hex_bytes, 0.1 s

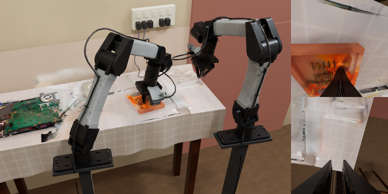R 245 693 1136, -8 98 17, 89 -1 45, 21. L -3 783 1065, -21 98 1, -86 -18 -48, 2. Camera 819, 0 58 81, 100 0 0

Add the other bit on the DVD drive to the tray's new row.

800800800800800800C7E80C8028697CD815802FFF
